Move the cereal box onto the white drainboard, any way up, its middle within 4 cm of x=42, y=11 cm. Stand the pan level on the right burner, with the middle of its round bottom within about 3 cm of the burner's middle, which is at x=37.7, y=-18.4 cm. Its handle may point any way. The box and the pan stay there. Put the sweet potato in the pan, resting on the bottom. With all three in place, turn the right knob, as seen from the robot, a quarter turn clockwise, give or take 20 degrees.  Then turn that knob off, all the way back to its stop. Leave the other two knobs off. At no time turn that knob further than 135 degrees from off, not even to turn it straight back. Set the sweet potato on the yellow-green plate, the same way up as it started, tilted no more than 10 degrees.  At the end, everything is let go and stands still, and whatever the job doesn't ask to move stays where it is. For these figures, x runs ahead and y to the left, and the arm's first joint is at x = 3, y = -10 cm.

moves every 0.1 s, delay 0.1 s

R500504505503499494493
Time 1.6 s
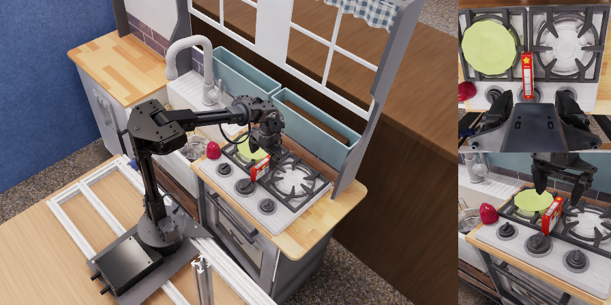C549 R520682405502600509433495574056

R499507509506500491493
R498507508506500491495
R497505505503499495500
R497504504502500496493
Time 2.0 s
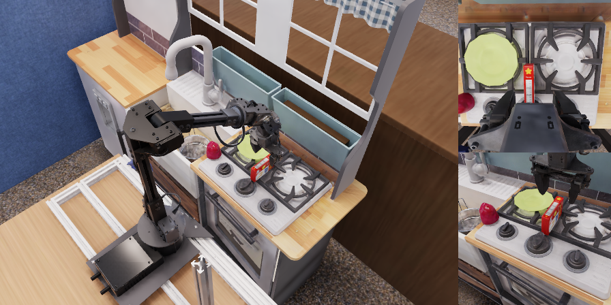C549 R521684408514598516431498573049

R499504505503500495493
R497505506504500494500
R497506505504500494500
R497505505503500495500
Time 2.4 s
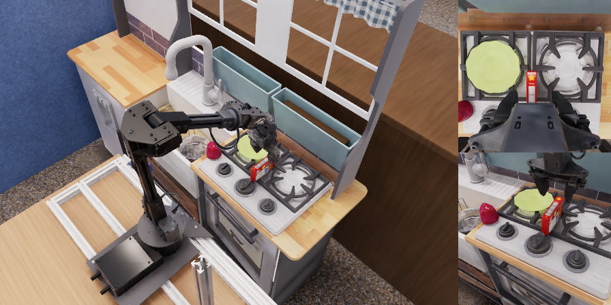C549 R522685410522595521431500572042

R497503502
R498502500
R498501500
R498501500
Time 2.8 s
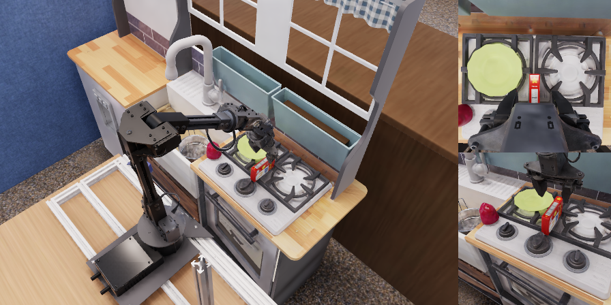C549 R521686411525594523430501572042

R498501500
R498501500
R498501499
hold
hold
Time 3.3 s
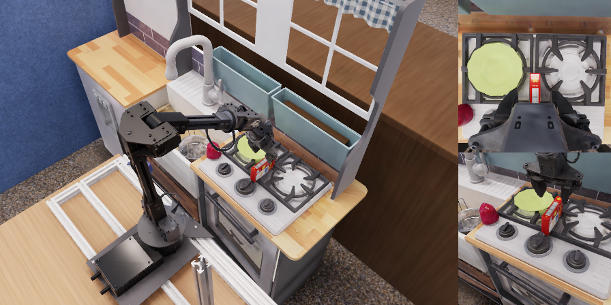C549 R521686411525594523431501572042

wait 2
R500508501
R500516500
R499522499
R499525499
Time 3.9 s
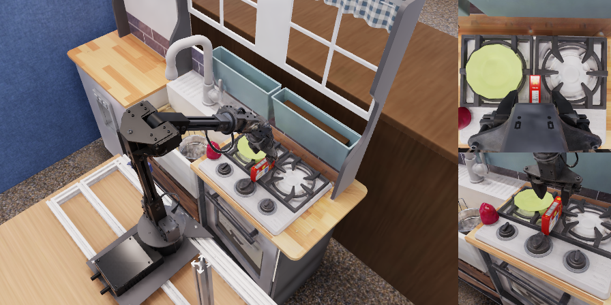C549 R521689411527593524431501572042

R499522499
R499519499
R499512499500500501494
R499507499500500501494
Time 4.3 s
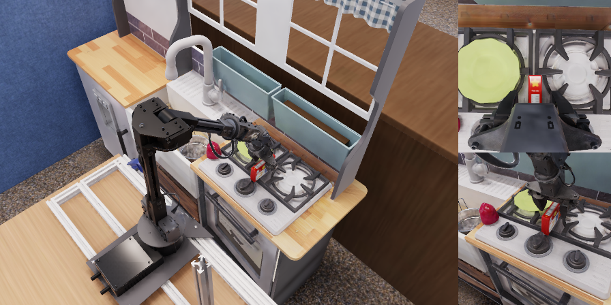C549 R521696411527593524431502572041

R499503499500500501488
R500502500500500501488
R500502500500500501488
R500502500500500501488
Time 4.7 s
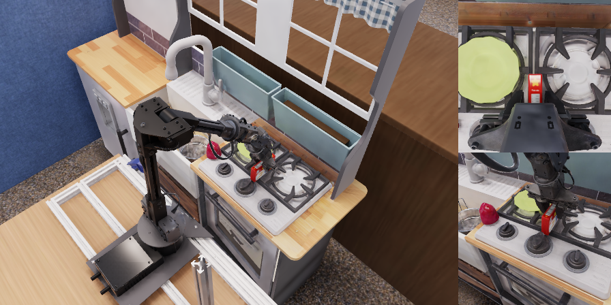C549 R521696411527593524431502572026

R500501499500500501488
R500501499500500501490
R500501500500500500491
R500501500499500500495
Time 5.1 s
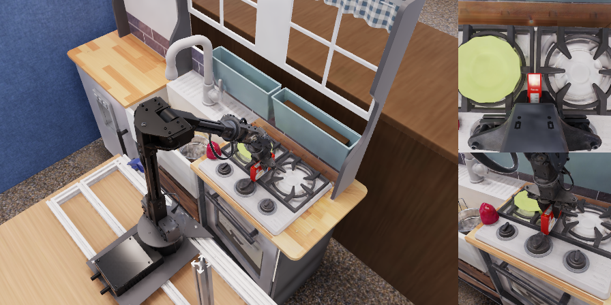C549 R521697412526593524430501572016

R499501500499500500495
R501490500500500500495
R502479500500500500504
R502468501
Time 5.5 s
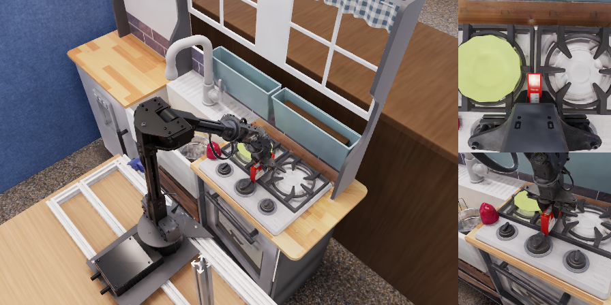C549 R520696411525594523430501572016

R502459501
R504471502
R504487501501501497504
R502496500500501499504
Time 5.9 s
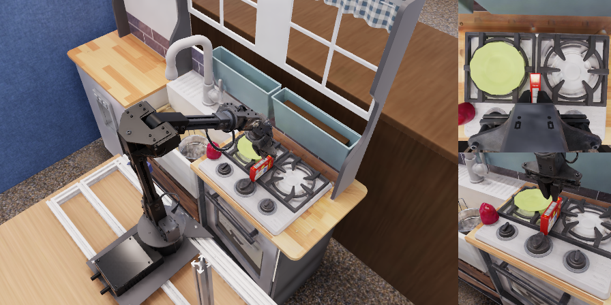C549 R520686411524594523430500571009

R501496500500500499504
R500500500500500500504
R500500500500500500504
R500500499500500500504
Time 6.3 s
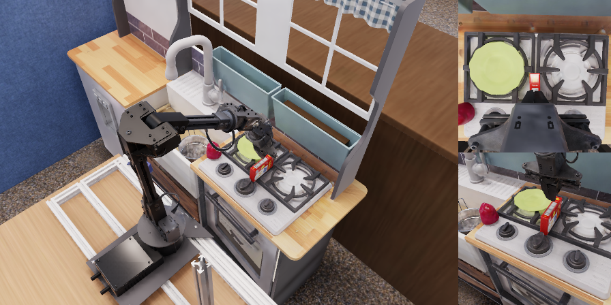C549 R520686411524594523430500571001

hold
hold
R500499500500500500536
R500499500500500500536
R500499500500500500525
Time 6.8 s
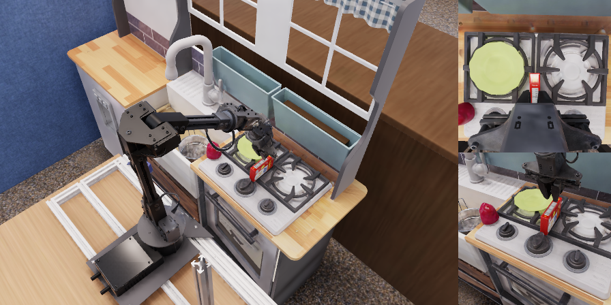C549 R520686411524594523430500571020

R500500500500500500506
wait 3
R499508499
R499517499
R499523500
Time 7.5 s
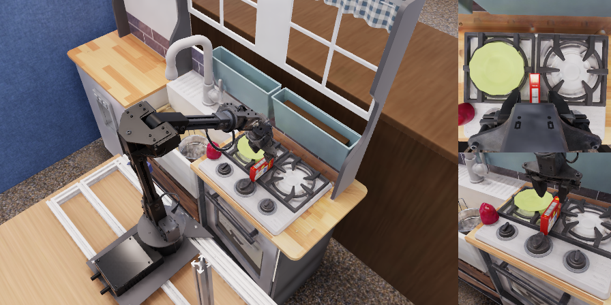C549 R521686412525594524430501572036

R497528499499499500500
R497525499
R497522499
R498513499500499500492
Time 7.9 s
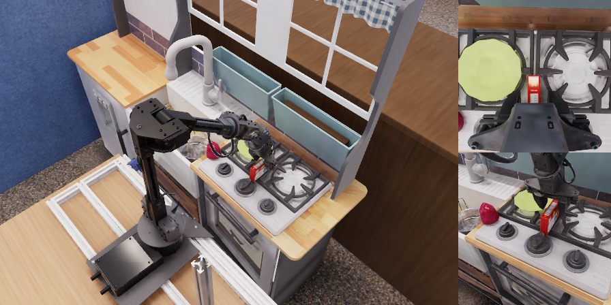C549 R521694412527593524430501572036

R498506499500500500492
R499503499500500500484
R499503500500500500484
R499503500500500501485
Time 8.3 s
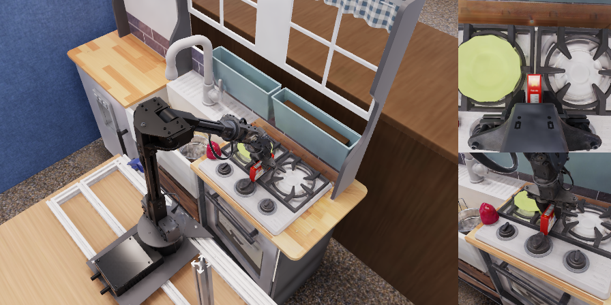C549 R521696411527593524430502571020

R498502499500500501489
R499502499500500500490
R499502500500500500494
R499502499499500501494
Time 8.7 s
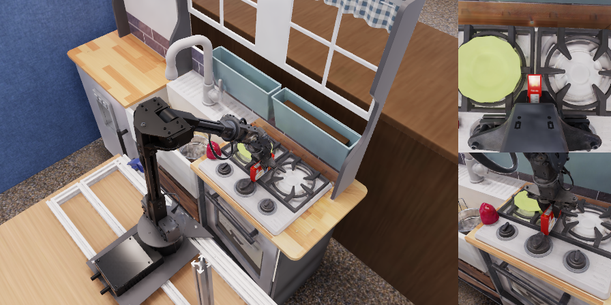C549 R521696412527593525430501571015

R500491500499500501494
R500480501
R502467502
R502459502
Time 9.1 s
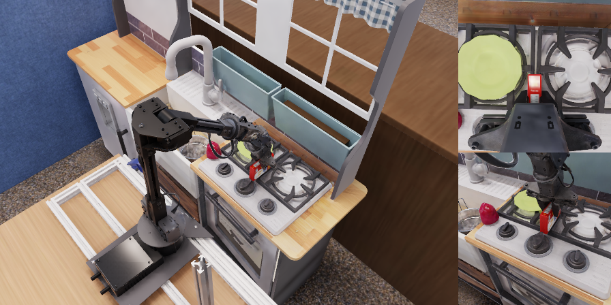C549 R520694411524594523430501571015

R504471502
R505484503502500496490
R503494501
R502495501
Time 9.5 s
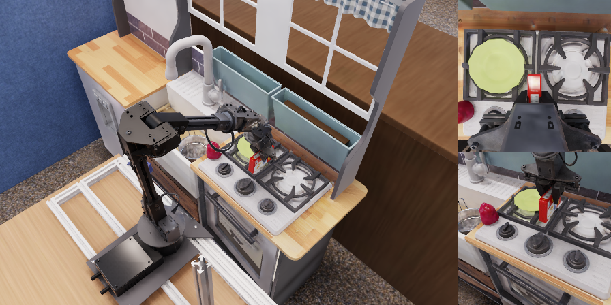C549 R520687411524594523429500571015

R502495501
R502495501
R502496501
R502497501
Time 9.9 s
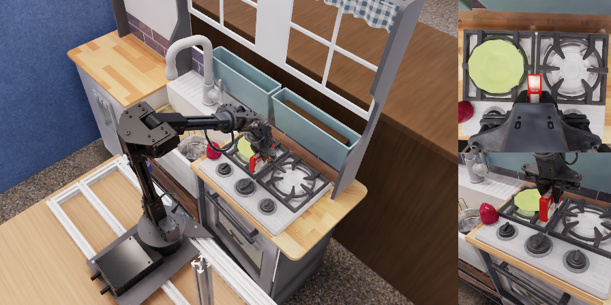C549 R520686411524594523430501571015

R501498501
hold
hold
hold
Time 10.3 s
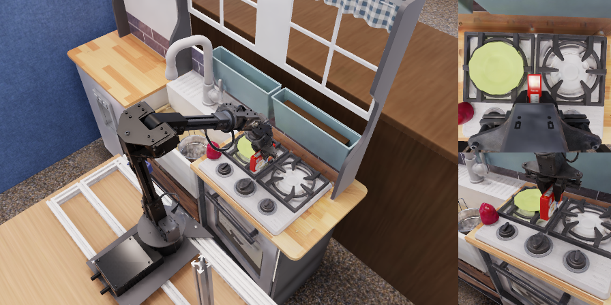C549 R520686411525594523430501571015

hold
R494501512
R488502524
R482503533
R480504535499497501490
R483504532499497501490
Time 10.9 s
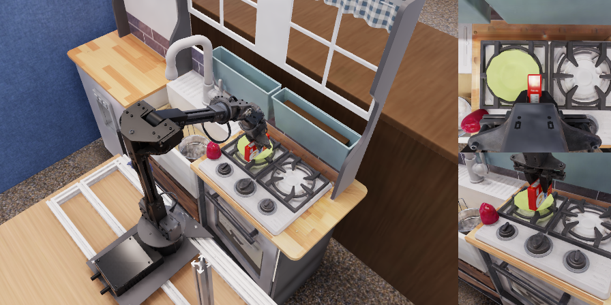C549 R516685420527593524431501572015

R483504532
R482505533
R483505531
R482505531
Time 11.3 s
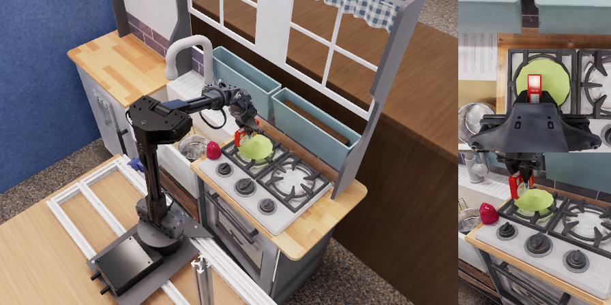C549 R510685433526593524430501572015

R482505532499498501490
R483504531
R483505531
R483506532
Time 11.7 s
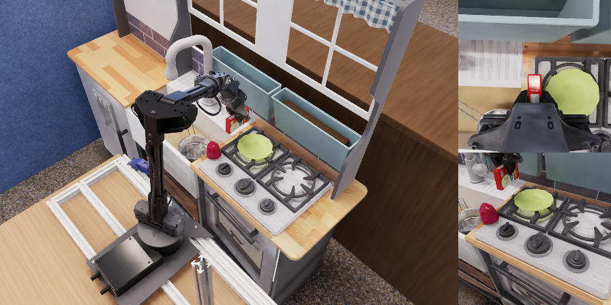C549 R504685445525594525429500571015

R483506530499498500490
R485515528
R489521526
R491523523
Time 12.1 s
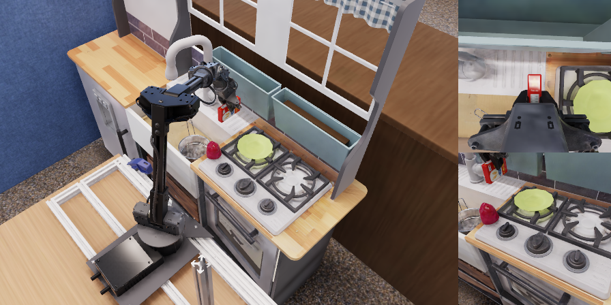C549 R499688457525593525429500570015

R495515513
R498515507
R501517505
R501519505
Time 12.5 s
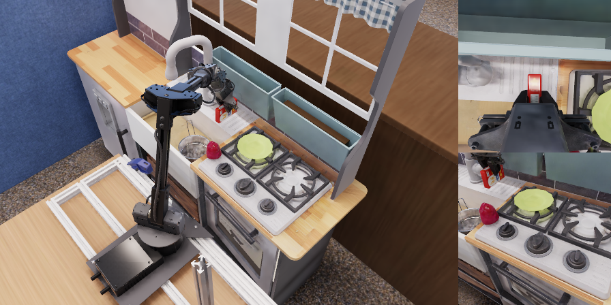C549 R498694461525594523428501570015

R501517504
R501512504
R501509503
R501509502
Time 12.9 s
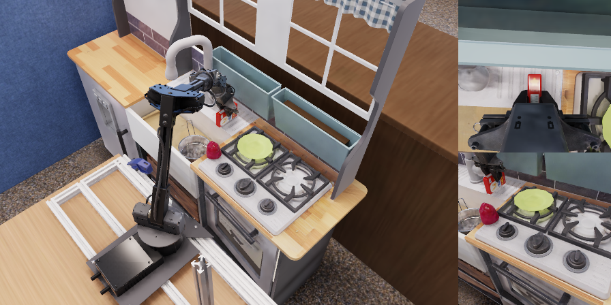C549 R498699463524594523428502570015

R501510501
R501510501
R500511500
R500508500
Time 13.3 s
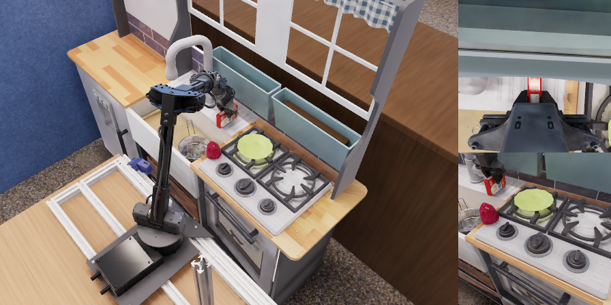C549 R498701463525594524428501570015

R500506499500499500524
R500504499500499500524
R500504499500500501517
R500503500
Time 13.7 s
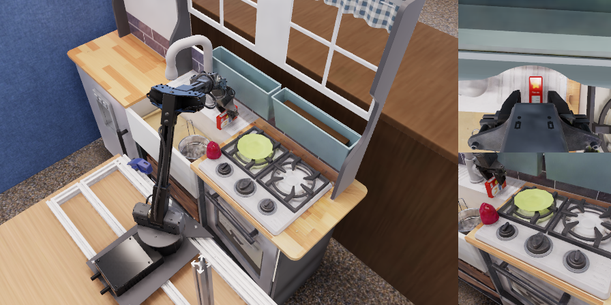C549 R498701464525594525428501570036

R500503500
R500503500
R500502499
hold
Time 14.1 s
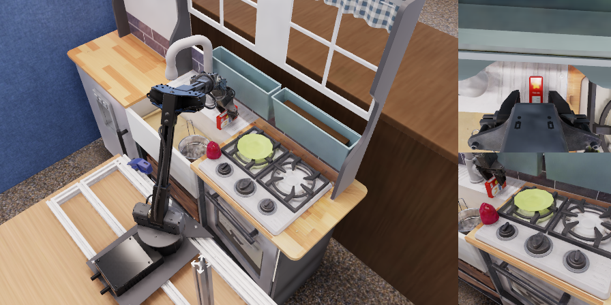C549 R498702464525594525428501569037

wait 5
R498485498
R496469497
R487463491498498501500
R478464487496496502500
